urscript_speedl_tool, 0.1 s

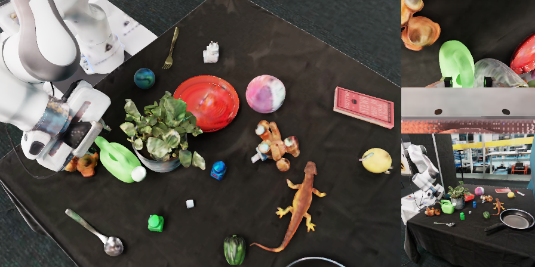R -247 633 302, 54 84 -2, 57 -35 74, 47. Camera 758, 0 89 45, 100 0 0

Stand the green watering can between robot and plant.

speedl(in_tool([0.003, -0.002, 0.028, 0.00, 0.00, 0.00]), a=5)
rq_move(108)
